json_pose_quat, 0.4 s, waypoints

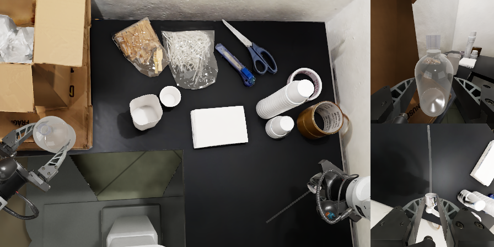R 117 -431 93, 11 8 -99, 85 51 13, 26. L 263 162 110, 71 -66 -24, -68 -73 0, 68. Camera 145 -2 921, 16 -15 -98, -5 -99 14
{"right": {"position": [0.117, -0.431, 0.093], "rotation": [0.027, 0.493, 0.868, 0.062], "gripper": 0.026}, "left": {"position": [0.263, 0.162, 0.110], "rotation": [0.225, 0.734, -0.288, 0.573], "gripper": 0.068}}

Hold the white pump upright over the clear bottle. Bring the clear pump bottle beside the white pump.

{"right": {"position": [0.118, -0.417, 0.112], "rotation": [0.077, 0.459, 0.882, 0.078], "gripper": 0.000}, "left": {"position": [0.254, 0.153, 0.111], "rotation": [0.232, 0.731, -0.297, 0.569], "gripper": 0.029}}
